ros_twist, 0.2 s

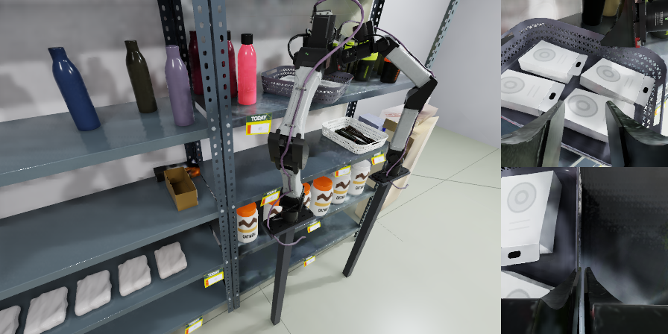R 333 -80 436, 78 49 -39, 44 -87 -24, 4. L 185 120 531, 77 -64 -3, -64 -77 8, 39. Camera -483 745 699, 72 -39 -58, -48 -88 0

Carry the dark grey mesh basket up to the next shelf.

right_twist: {linear: {x: 0.006, y: -0.001, z: 0.000}, angular: {x: -0.01, y: 0.00, z: -0.43}}
right_gripper: {position: 0.000}
left_twist: {linear: {x: -0.060, y: 0.011, z: -0.008}, angular: {x: 0.01, y: -0.07, z: 0.02}}
left_gripper: {position: 0.039}
